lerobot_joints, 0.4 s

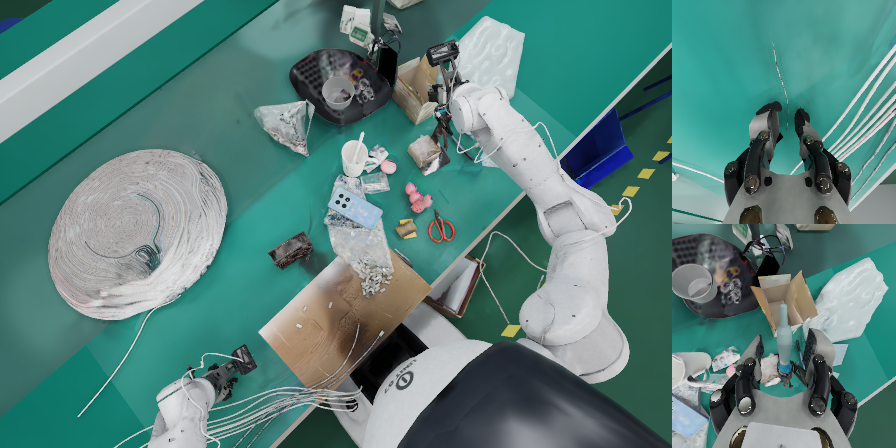R joints -61 -29 82 -87 -46 26 60, 521 -605 246, 61 -43 -67, -45 -88 16, 57. L joints 21 -27 8 -88 73 -51 -16, 349 355 17, -3 -14 -99, -99 17 0, 18. Camera 284 4 1063, 17 -16 -97, -68 -73 0
{"right_j1.pos": -61.3, "right_j2.pos": -29.2, "right_j3.pos": 82.4, "right_j4.pos": -87.2, "right_j5.pos": -45.9, "right_j6.pos": 25.7, "right_j7.pos": 60.3, "right_grip.pos": 47, "left_j1.pos": 21.0, "left_j2.pos": -27.0, "left_j3.pos": 7.8, "left_j4.pos": -87.6, "left_j5.pos": 73.0, "left_j6.pos": -50.7, "left_j7.pos": -15.7, "left_grip.pos": 15}

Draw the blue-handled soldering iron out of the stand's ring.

{"right_j1.pos": -61.5, "right_j2.pos": -29.2, "right_j3.pos": 82.4, "right_j4.pos": -87.2, "right_j5.pos": -45.8, "right_j6.pos": 25.7, "right_j7.pos": 60.4, "right_grip.pos": 47, "left_j1.pos": 17.0, "left_j2.pos": -28.0, "left_j3.pos": 14.0, "left_j4.pos": -86.9, "left_j5.pos": 72.0, "left_j6.pos": -48.3, "left_j7.pos": -14.1, "left_grip.pos": 14}
